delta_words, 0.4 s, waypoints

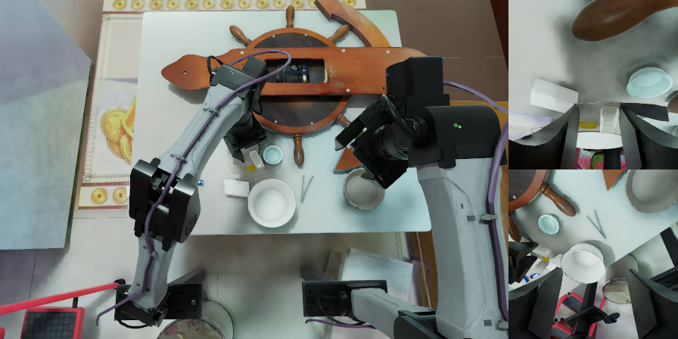R 201 541 152, 6 97 25, 68 14 -72, 71. L -9 705 212, 4 99 -10, 89 1 45, 41. Camera 768, 1 97 23, 100 -1 0

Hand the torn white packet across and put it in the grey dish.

R left 25 down 41 away 13 tipnear 6 cw 22 tipleft 5 close 1 L right 27 up 30 near 4 tipaway 1 ccw 23 tipright 2 close 41
